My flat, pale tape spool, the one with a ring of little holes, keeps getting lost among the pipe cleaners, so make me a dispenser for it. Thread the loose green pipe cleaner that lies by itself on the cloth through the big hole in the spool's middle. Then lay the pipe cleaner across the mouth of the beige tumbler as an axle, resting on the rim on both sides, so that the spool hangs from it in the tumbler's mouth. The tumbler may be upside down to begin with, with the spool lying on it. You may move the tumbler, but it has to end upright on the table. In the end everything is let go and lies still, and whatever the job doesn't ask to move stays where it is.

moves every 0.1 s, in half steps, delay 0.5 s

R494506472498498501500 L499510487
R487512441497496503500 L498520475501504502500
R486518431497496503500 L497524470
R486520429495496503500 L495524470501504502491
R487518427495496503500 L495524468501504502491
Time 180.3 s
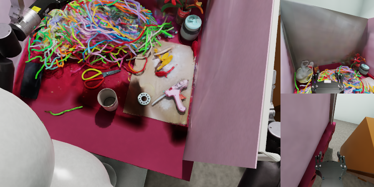C575 R587699316494558581600499509070e553670192 L435664386542526587590499456070e381690268

R488518431495496503500 L495526470501504502494
R488520429495496503500 L497524470501504502494
R487518427495496503500 L495526468500504502495
R486518429495496503500 L495524470
R488518431495496503500 L495526470501504502495
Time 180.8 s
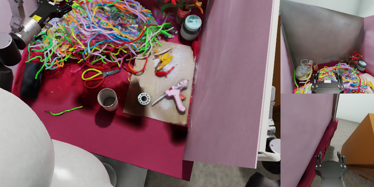C575 R585701304490559580599501512070e550669184 L435668380545525586589501454067e378691262

R486518429495496503500 L497526468501504502495
R488516429495496503500 L495526468501504504500
R488516429495496503500 L495524468501504502494
R489516427495496503500 L495526468501504502495
R488516429495496503500 L497526470
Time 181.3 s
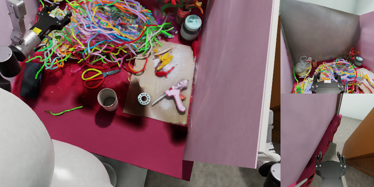C575 R581704286485561578599504517070e543666172 L434674373547525585587502451057e373691253

R488516429495496503500e480458462 L497524470500504502495
R487518427495496503500e485450461 L497524468500504502495e475486467
R489520427493496502500 L495524470501504502500
R484518428495496503500 L498526467501504502494
R480516429495496503500 L496528464501504504495
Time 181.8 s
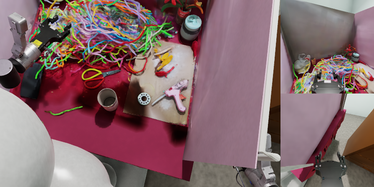C575 R577708267479563575597507522070e534661163 L434681364550525583585505448049e368689242

R483516436e488448472 L497526468500504502500
R470512447499496504500e488442472 L498526467500506502495
R450518445497492505500 L497528462501506504495
R458514461499494504500 L497524470
R452510476501496502500 L496522472498504501494
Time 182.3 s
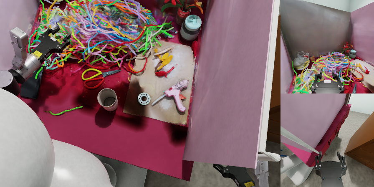C575 R573711250474565572596510527070e529652155 L433686357552524582583507445041e363685234

R436506484503494503500e467478484 L497522468500506502495
R434506484503494503500e468476486 L495522470
R434508484503494503500 L493524469497504503495
R431508487505494503500 L493524468497506503495
R430506491505494503500 L493520469499506504500
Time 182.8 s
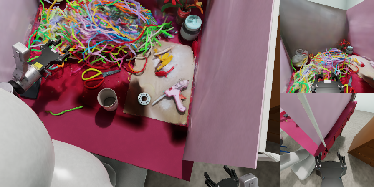C575 R564714239469564570594512531070e523644150 L432692349554525580581509442034e359681226

R430506493505494503500 L491524469497506505500
R427506495505494503500 L492524467497508505500
R435506497505494503500 L493520469497506503500
R436504509503496505500 L489522469497506505500
R435506521503500505500 L488522464495508505500
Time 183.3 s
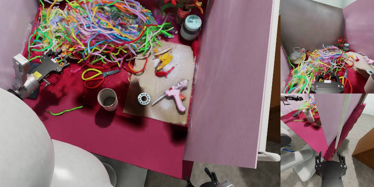C575 R547715236463560571592512537070e514641147 L431698341557527577578510438027e356676221

R443504521 L491518469495508505500
R451504531501502506500 L491518471495508505500
R450506544498502508500 L489518469495508505500
R453504548501502506500 L489518469495506505500
R452502552501504504500e480526507 L489518469495508505500
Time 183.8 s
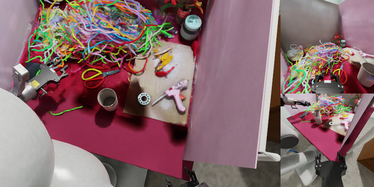C575 R530717236458556572590512543070e505640146 L429703333561532573574511434026e352671216

R454504555499506506500e479530509 L489518469494508507500
R455500557501506506500 L487518470492508506500
R453502557501504506500 L487518468492508506500
R451502558501504506500 L485520468492508506500
R453500557501504506500 L488518466492510506500
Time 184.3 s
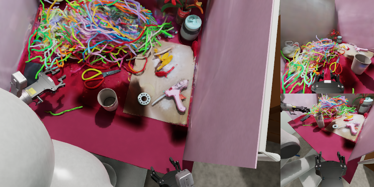C575 R518718246457555572590517541070e501642147 L426708325564538567569511428026e348665213

R455500557501504506500 L487516468492510506500
R455502559501504506500e514532512 L487518468492508506500
R456500555501504506500e519530513 L487516470493508504500
R464502557498502501500 L486518466492510506500
R473504568495502497500 L483522461492510508500
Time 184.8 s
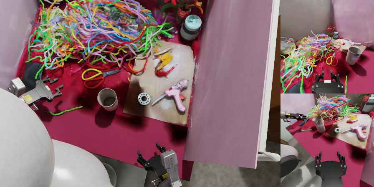C575 R506720259458554573591522536070e498650149 L423713317566546560563510423026e344659212

R482498555 L487518468492508506500
R500498558497498489500 L487518470492508506500
R516508563490496481500 L484522465492510508500
R513496559497496487500e544554546 L487518470492508506500
R521498557496496485500 L486518472493508504500
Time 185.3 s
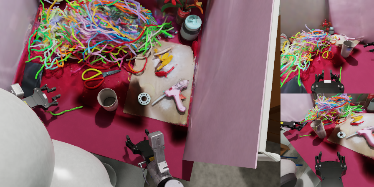C575 R496722273460555573592526531070e501659154 L419718309568553551556507417026e340653211

R528506554489496479500 L485518470492508506500
R529498558493496480500 L485518470492508506500
R516496537497496489500 L492510482495506503500
R515498530498496489500 L493508486497504503500
R516504527495498488500 L491510486497504503500
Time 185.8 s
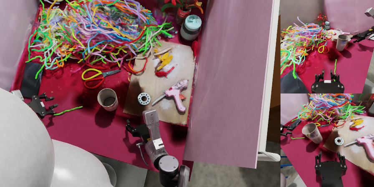C575 R497723286464562570593519531070e507672162 L417722302568559543550505413026e338648211

R514502528496498491500 L494510484495504503500
R510500525498498493500 L495508488
R510500519498498493500 L494506490498502501500
R508500516498498493500 L494506490498504501500
R509502514497498495500 L496506491
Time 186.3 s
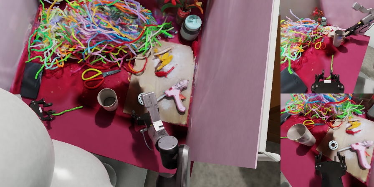C575 R503725296472572563594508532070e517681175 L414725296568564536545502411026e336645212

R507502514497498495500 L496504493500502502500
R507502512498500493500 L496504491497502503500
R506500510 L498504493
R503500505
hold
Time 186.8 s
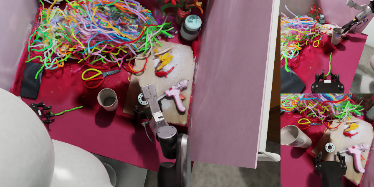C575 R506725301476576560594503534070e522685183 L413727293568566532542500409026e335643212

hold
hold
R497504505
R496508509
R493508511
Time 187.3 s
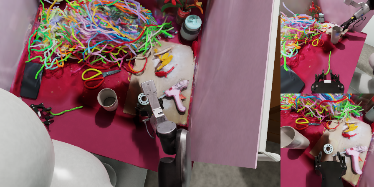C575 R507725303479578559594500534070e524686187 L412728292568567531541500409026e335643212

R494506509
R493504511
R493506511
R493506511
R494506509
R493506511
R493508511
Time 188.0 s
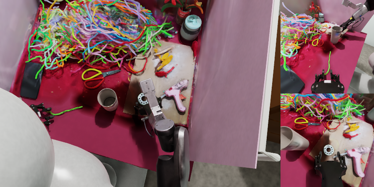C575 R506727305479578559594500534070e524687188 L412728292568567530541500409026e335643212

R495508511
R496508509
R496508509
R496506507e484508508
R499506506e482506506
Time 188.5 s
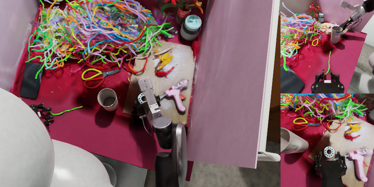C575 R505729307479578559594500534070e523688190 L412728292568567530541500409026e335643212

R497506503
R500508502
R500508500
R500510500
R500512498
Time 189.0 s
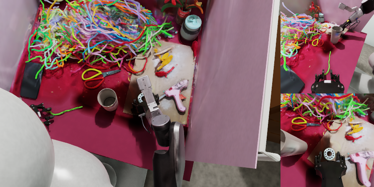C575 R504731309479578558594500534070e521689192 L412728292568567530541500409026e335643212

R500500500
R500500500500500500500
hold
hold
R500500498
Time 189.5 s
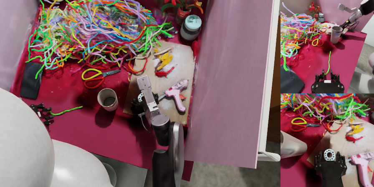C575 R504732310478577560594500534070e519690192 L412728292568567530541500409026e335643212

hold
R500500498500500500460
R500500500500500500460
R502500500500500500460
R502500499500500500460
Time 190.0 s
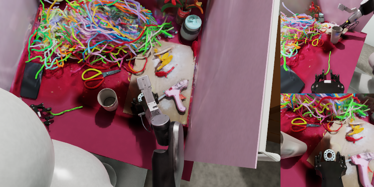C575 R504732310478577560594500534070e519690192 L412728292568567530541500409026e335643212

R502500499500500500460
R500502500500500500460
hold
hold
hold
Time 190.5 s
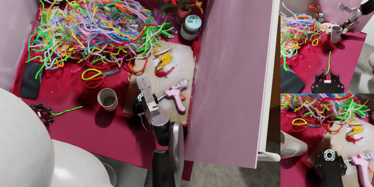C575 R503732310478577560594500535049e519690192 L412728292568567530541500409026e335643212

hold
L504502499
L509506498
L513508499500502500500
L512506501
L512508501
L512508501
L512508501502502500500
L510506500
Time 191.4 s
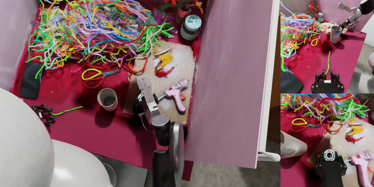C575 R504732310478577560594500535049e519690192 L413728291568567530540500409026e335643213

L509508504
L511510507
L509508506
L507508506
L507512506
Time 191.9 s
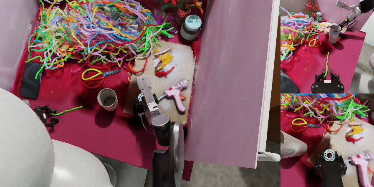C575 R504732310478577560594500535049e519690192 L416730291568567529539500408026e335645214

L500500500
L500500500500500500500
hold
hold
L500502502500500500488
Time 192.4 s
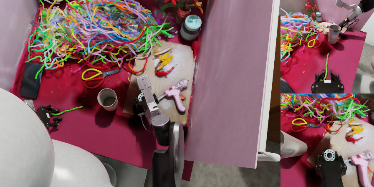C575 R504732310478577560594500535049e519690192 L419732291569567529538501408026e335648215

L501504502500500500488
L502504500500500500487
L502502500500500500493
L500502500500500500489
L500500502500500500493
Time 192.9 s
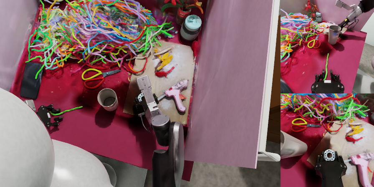C575 R504732310478577560594500535049e519690192 L419732292569567529538501408024e335649215

hold
hold
hold
hold
hold
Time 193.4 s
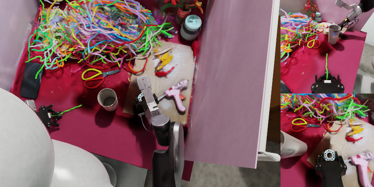C575 R504732310478577560594500535049e519690192 L420732291569567529538501408005e336649216

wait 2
R495468486499500504490 L500480500
R488434474498500508490 L500458498498498501496
R474442463507496514490 L511460490496504501496
R463468450511492521490 L520474486496510499496
R461490441507492522490 L522482487496510499496
R462488444509494521490 L526482488494510499496
R459486441511494523490 L530480485494512499496
R461490441509494523490 L528482486497512497496
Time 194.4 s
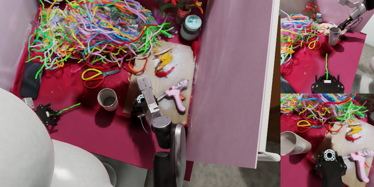C575 R502725306475576560594504535049e520688189 L420728292568567528538500408005e335647215

R463490442509496523490 L530482485497514497496
R461486441510496527490 L531482483494516499496
R472490456505498520490 L526484488496512499496
R477494459503500521490 L523486489499512498496
R469484458507498531490 L529484484499516498496
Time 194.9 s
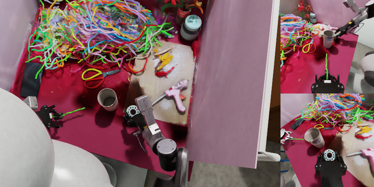C575 R492721293456563564589518543049e513679172 L426723288571568518530495405005e333647220

R475490459504502534490 L528482486500518498497
R481492467504506536490 L528482488500520498496
R489492477502508535490 L523486491502520499497
R494494484500508535490 L522486495504520499497
R496492491500510535490 L520488493504520499497
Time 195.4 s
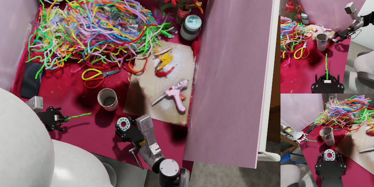C575 R483717281442546567581534547049e506670161 L432720284573568507518491402005e331649227

R498492493500510535490e500500500 L518490494504518499497
R498490493500510535490e509498498 L518490494504518499497
R493492488498508534490 L518490494506520499497
R493492488499508537490 L518490494506520499497
R494492490499508537490 L518488494504520499497
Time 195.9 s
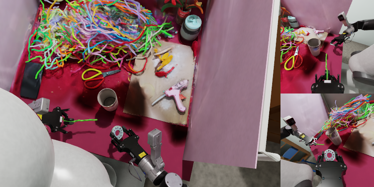C575 R479715274434527570570556545049e501666158 L437716281574567495502491400005e330652236

R495492495500510535490e514502501 L517488496504520499497
R495488495500510535490e521500499 L517490498505518497497
R493494488499506531490 L517492496505516497497
R494494492501506529490 L515492496504514499497
R495494497500506525490e514504501 L513492497504512499497
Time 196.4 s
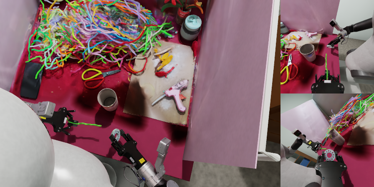C575 R478713271435506576552577538049e500666158 L442714279573567485484495401005e330655245

R497492497501506523490e522502501 L513492499504512499497
R494492492501504523490 L514492495502514499497
R495492495501504523490 L513492497502512499497
R498492501501504513490 L508494500502506499497
R499494504e510502500 L504498501e500496510
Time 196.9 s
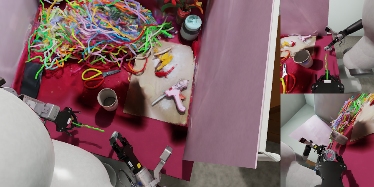C575 R478712268444487582527590534049e500666158 L446712277570567475468498405005e333659253

R499494504e514502501 L502500499e498494508
R498496501
R501494504
R501494504
R501496502
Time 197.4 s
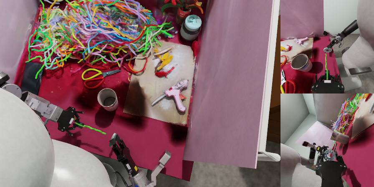C575 R477711267450479584514594532049e502667158 L448710276568567470460500408005e335662257

hold
hold
hold
hold
L512504486
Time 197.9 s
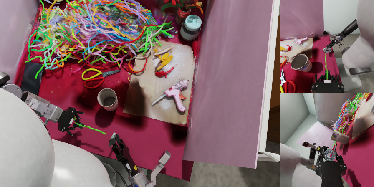C575 R477711267450478584514594532049e503666158 L448710276568567470460500408005e335661258

L521510474
L529506474
L531502481
L532498485
L532496485
L534496488
L534498488
L520498493
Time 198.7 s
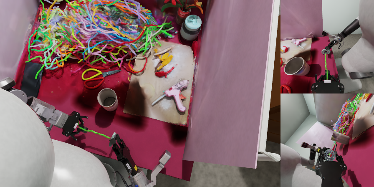C575 R477710267450478584514594532049e503666158 L452712272567568470460500408004e337665257

L518498494
L520500495e513510513
L520500493e513510513
L511500498
L508498500
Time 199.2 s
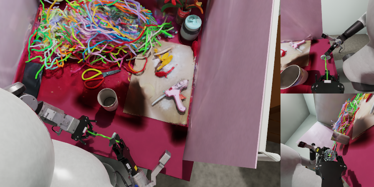C575 R477710267450478584514594532049e503666158 L460712268568567470460500409004e343671259

L511498498
L514496495
L514494495
L512496495
L507496498
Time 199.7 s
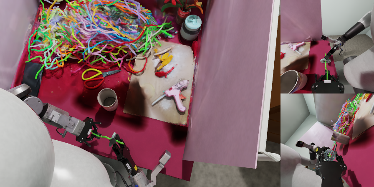C575 R477710267450478584514594532049e503666158 L464711267568567470459500409004e345673260

hold
hold
hold
hold
R500500500500500500520
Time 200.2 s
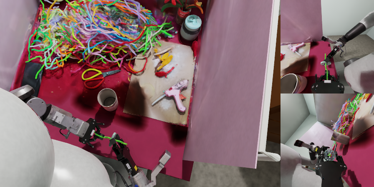C575 R477710267450478584514594533049e503666158 L467711266568567470460500408004e348676261

R500500500500500500520
R500500500500500500517
hold
hold
hold
hold
